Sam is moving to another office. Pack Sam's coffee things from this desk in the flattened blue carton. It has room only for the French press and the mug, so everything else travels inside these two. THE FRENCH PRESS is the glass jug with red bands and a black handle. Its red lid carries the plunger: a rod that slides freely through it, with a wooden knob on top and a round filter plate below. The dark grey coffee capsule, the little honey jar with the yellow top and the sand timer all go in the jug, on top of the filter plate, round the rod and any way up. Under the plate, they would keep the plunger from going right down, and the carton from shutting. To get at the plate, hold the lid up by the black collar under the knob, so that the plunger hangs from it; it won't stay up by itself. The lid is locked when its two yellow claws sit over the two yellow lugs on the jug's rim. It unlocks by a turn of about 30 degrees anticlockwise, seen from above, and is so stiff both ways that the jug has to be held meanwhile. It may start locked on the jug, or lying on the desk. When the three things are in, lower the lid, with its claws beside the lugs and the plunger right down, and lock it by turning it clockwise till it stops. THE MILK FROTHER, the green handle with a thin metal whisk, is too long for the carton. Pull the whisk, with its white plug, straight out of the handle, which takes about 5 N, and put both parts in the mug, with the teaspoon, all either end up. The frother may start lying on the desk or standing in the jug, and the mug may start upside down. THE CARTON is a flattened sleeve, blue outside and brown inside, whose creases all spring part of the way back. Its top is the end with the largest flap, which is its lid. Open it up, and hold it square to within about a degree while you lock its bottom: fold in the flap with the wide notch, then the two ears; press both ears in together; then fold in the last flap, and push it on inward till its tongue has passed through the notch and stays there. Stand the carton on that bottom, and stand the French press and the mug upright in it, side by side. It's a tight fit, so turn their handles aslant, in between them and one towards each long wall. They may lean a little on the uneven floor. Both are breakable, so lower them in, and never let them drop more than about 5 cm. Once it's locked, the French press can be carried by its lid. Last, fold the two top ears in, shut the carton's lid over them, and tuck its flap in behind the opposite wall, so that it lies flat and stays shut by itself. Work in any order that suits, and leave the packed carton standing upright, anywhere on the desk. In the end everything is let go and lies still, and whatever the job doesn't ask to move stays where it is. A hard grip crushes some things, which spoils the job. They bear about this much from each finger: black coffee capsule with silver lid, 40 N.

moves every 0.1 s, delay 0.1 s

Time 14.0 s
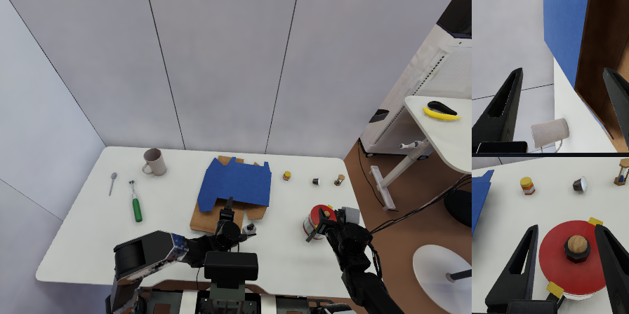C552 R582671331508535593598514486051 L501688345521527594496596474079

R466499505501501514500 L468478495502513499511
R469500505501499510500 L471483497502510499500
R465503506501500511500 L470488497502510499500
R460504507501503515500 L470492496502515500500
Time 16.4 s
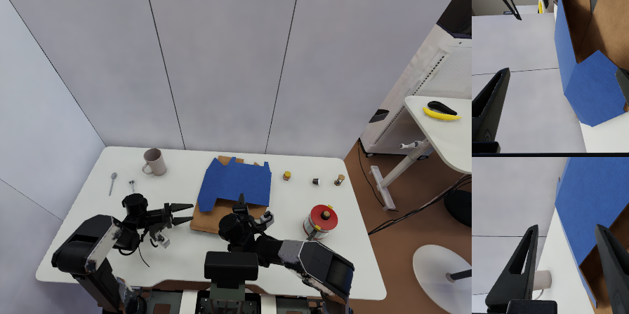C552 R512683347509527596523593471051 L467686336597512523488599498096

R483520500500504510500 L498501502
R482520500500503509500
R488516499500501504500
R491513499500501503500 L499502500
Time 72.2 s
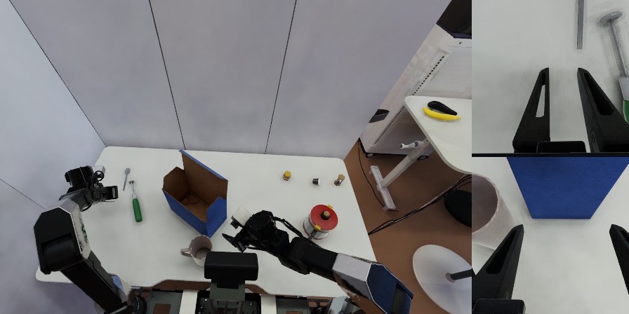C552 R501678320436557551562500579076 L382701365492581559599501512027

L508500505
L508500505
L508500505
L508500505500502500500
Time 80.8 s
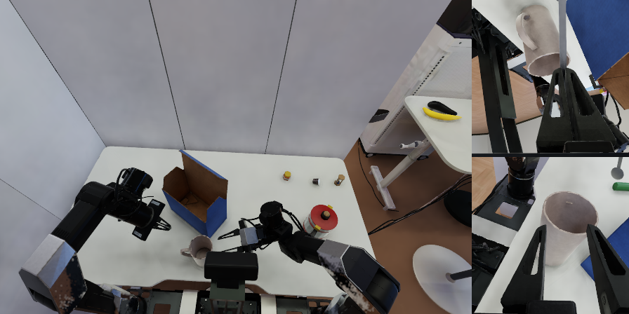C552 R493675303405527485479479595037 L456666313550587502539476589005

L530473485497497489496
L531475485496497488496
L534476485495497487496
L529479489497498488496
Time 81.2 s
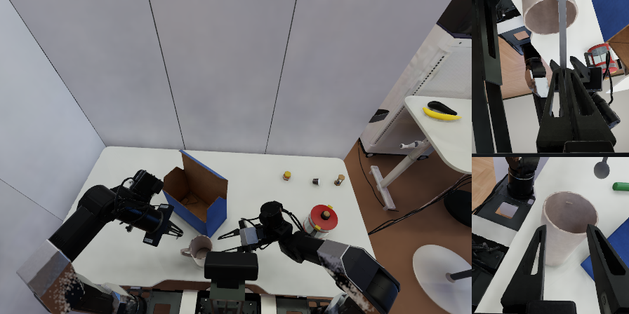C552 R493675303405527485479479595037 L468660306559581495528485595005

L531481490496498487496
L536483489492496486496
L526487491496498489496
L511504496501501493496
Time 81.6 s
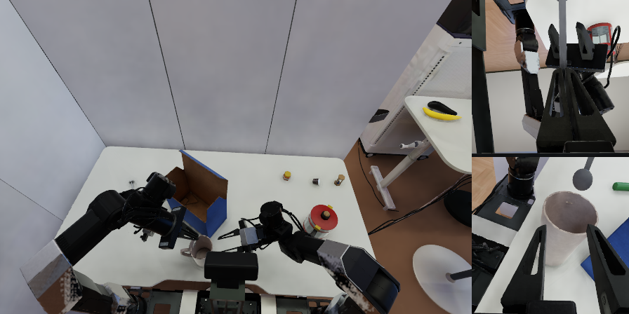C552 R493675303405527485479479595037 L480656302568572490520495598005

L503519499502501495496
L500513498502501496496
L499514500503501496496
L499518503504501495496
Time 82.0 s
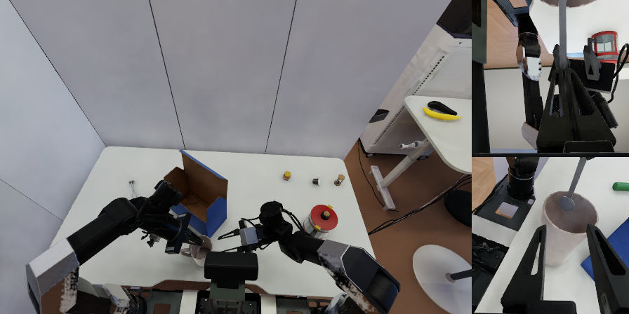C552 R493675303405527485479479595037 L481665302569572488520497598005

L498515501503500496496
L499514501503500496496
L500513502504501495496
L499514502503501496496
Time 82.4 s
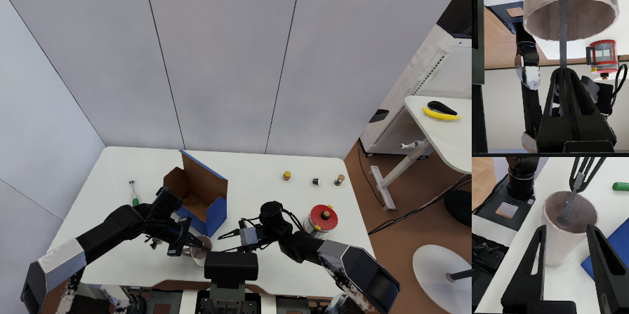C552 R493675303405527485479479595037 L480675303569571489520496598005

L500504502503501496496
L501501502504501495496
L503501503504500495496
L502502503503500496496
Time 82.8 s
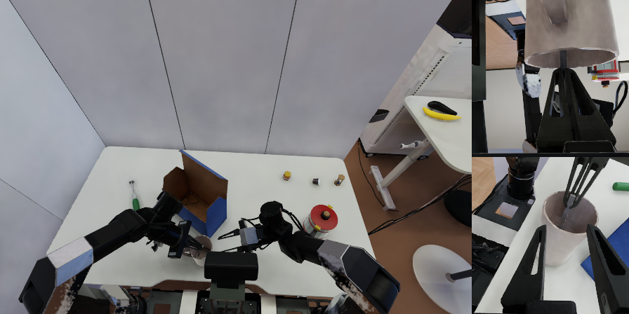C552 R493675303405527485479479595037 L479682303569571488520496598005

L502500503504501496496
L502498503504501495496
L503497502504501495496
L503497503504501496496
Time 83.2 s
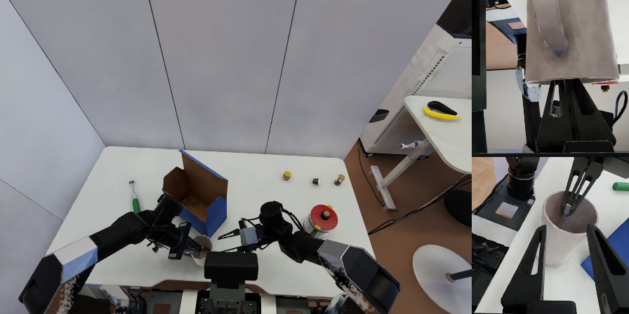C552 R493675303405527485479479595037 L478686303570571488520496598005

L503497503504501496496
L503496503504500496496
L503493503504500496496
L503491503503501496496
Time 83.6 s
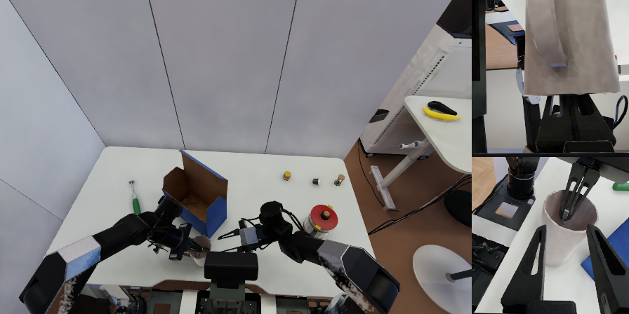C552 R493675303405527485479479595037 L478688303570570488520496598005

L503491503503501497496
L503491503504500497496
L503491502504500497496
L502492502503500497496
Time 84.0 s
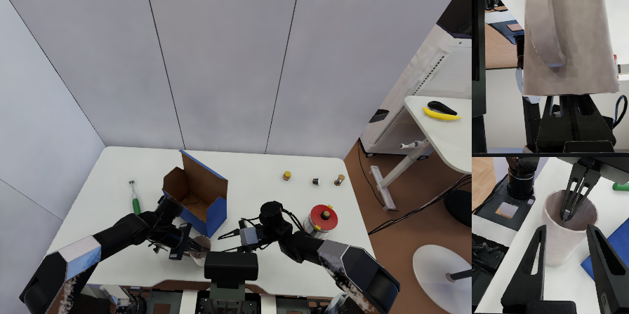C552 R493675303405527485479479595037 L478688304570570489520495598005

L502494501
L502496501
L501498500
hold
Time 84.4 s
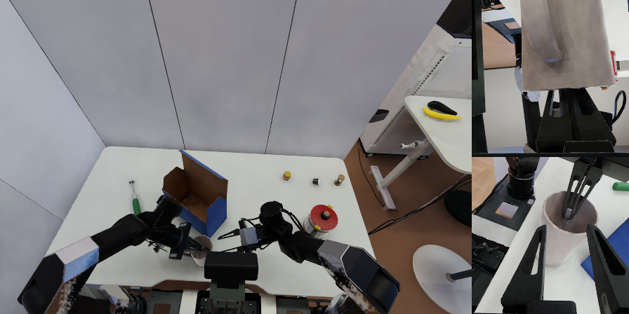C552 R493675303405527485479479595037 L479687304571569490520493598005

hold
hold
hold
L500500500500500500514
L500500500500500500514
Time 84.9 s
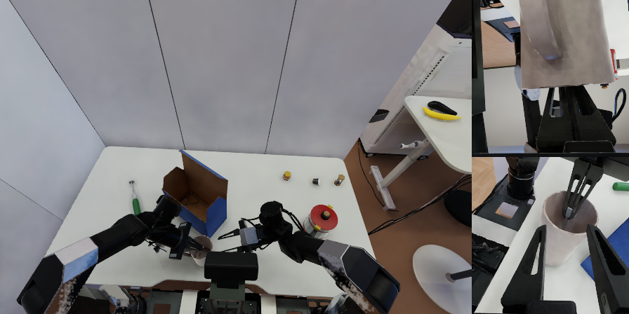C552 R493675303405527485479479595037 L479686304572569490520493598006

L500500500500500500510
hold
hold
hold
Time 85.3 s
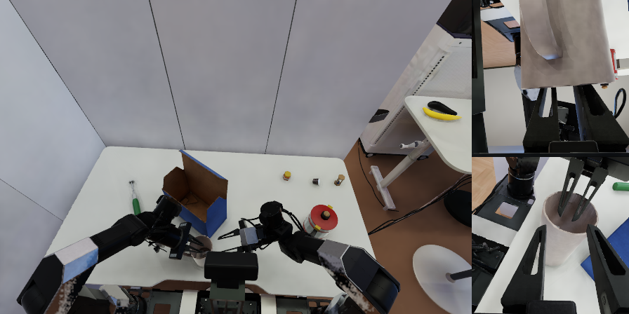C552 R493675303405527485479479595037 L479686304572569490520493598017

hold
L485482502
L470464503
L467472510505502505528
L470491513508505510528
L473506513507507513516
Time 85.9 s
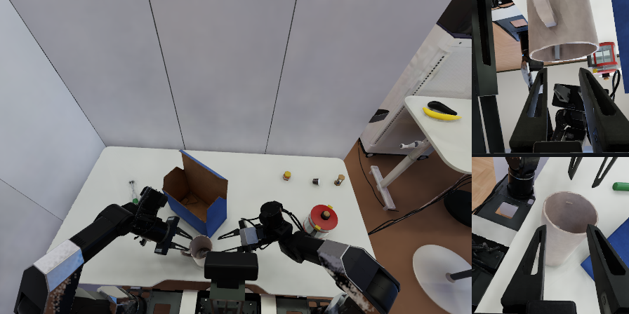C552 R493675303405527485479479595037 L469678306569572490526489596037

L474511513508508514500
L474511513508508515500
L474510512508508515500
L474510512508509514500
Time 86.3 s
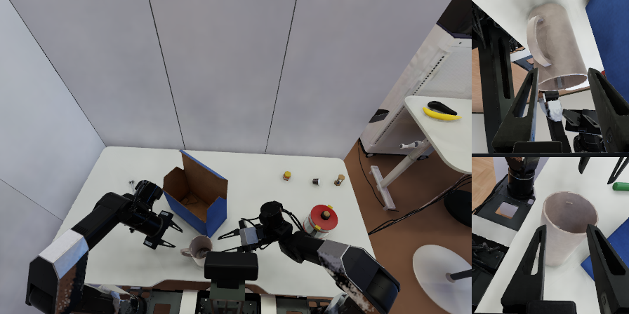C552 R493675303405527485479479595037 L458681311552585493540483590046

L473511512508509514500
L473511512508508514500
L474511511509509514500
L474511511509509514500
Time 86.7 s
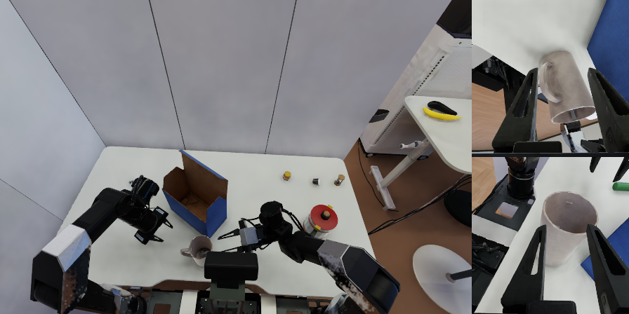C552 R493675303405527485479479595037 L448685316534594500556480580046

L474511511509509514500
L473511511508509514500
L473511510508509514500
L474511510509508514500
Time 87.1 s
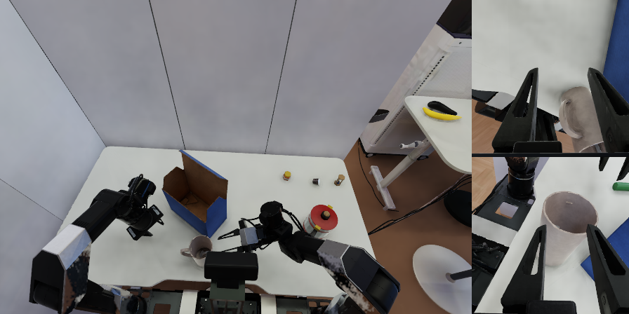C552 R493675303405527485479479595037 L438690322515598510571482568046

L474511510509509513500
L473511510509509513500
L472512510509508514500
L475511508508508513500
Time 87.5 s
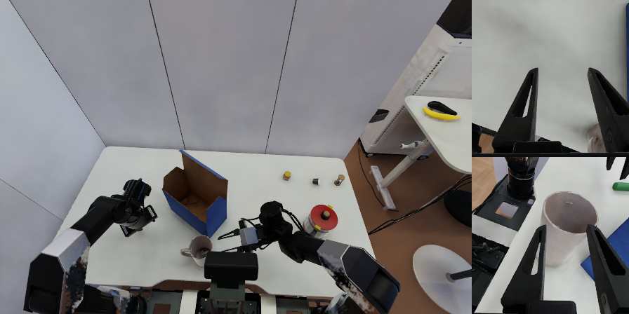C552 R493675303405527485479479595037 L429693327501597522581486557046

L480509506506506511500
L483507505505505509500
L490505502503503505500
L491504501502502504500
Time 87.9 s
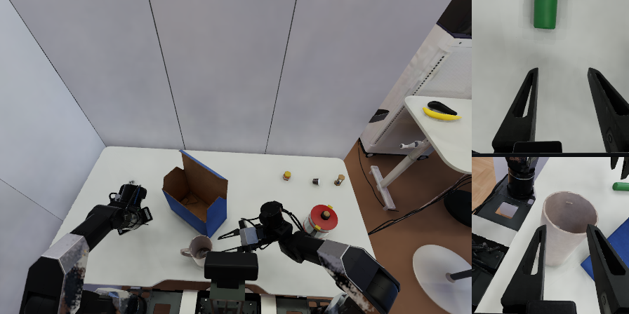C552 R493675303405527485479479595037 L420696331489593534588493547046

L491504502502503505500
L491504502502502505500
L491504502502502504500
L492504502502503504500
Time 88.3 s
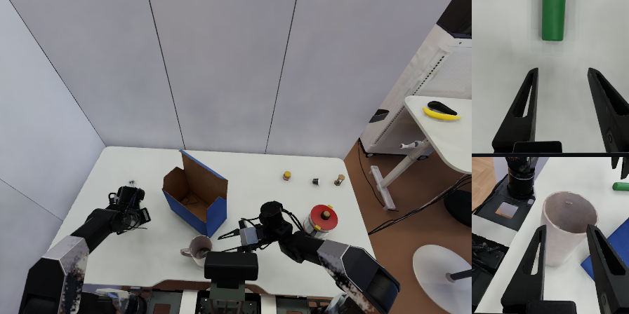C552 R493675303405527485479479595037 L417698332485591538590496543046

L492504501502502504500
L492504501502502504500
L494502500501501503500
L497502499
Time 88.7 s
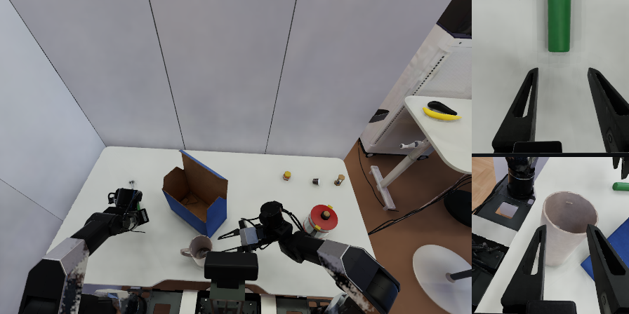C552 R493675303405527485479479595037 L415699333483589542592499540046

hold
hold
hold
hold
hold
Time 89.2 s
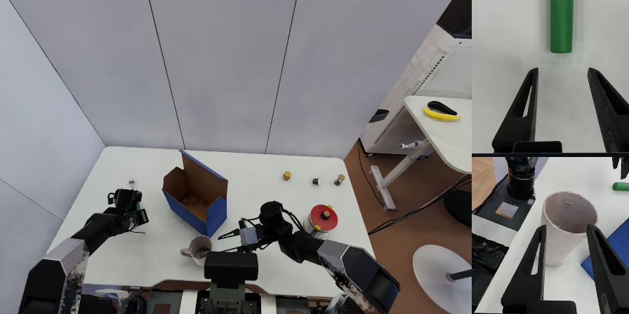C552 R493675303405527485479479595037 L414699333482589542592499540046

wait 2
L498510505
L496518510499501501500
L497518507
L497516505
